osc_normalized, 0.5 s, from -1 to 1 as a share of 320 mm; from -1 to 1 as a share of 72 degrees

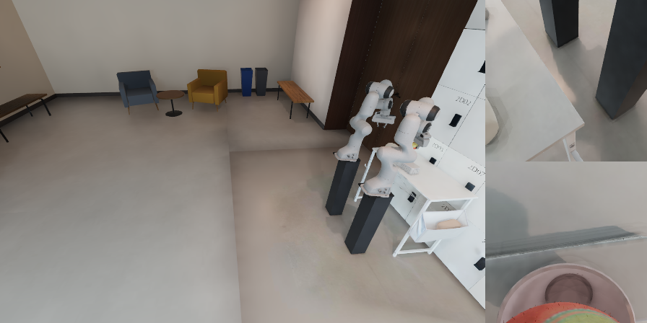R 408 39 230, 1 0 -100, -1 -100 0, 65. L 385 471 214, -19 -38 -90, -84 53 -4, 40. Camera -1235 -1528 1206, 7 83 -56, 100 -9 0

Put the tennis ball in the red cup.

[-0.001, -0.001, -0.001, 0.002, -0.001, 0.001, -0.53, 0.000, 0.000, 0.000, 0.000, 0.000, 0.000, -0.04]
